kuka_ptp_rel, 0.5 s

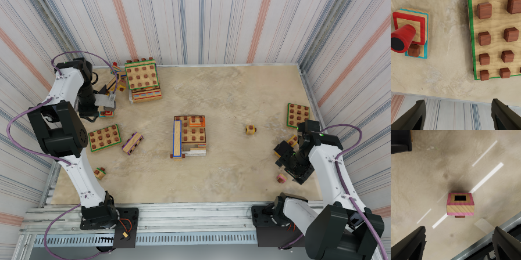R joints -13 61 40 -70 0 34, 138 -337 77, 0 1 -100, -74 -68 0, 58. L joints 10 120 105 -74 -12 89, 391 417 105, -3 22 -98, -98 -21 -1, 59. Camera -113 -6 845, 49 0 -87, -2 -100 -1

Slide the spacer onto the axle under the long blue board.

R: PTP_REL {A1 -0.07, A2 1.19, A3 -5.27, A4 7.62, A5 -0.04, A6 -0.18}
R: GRIP(59.1)
L: GRIP(59.7)
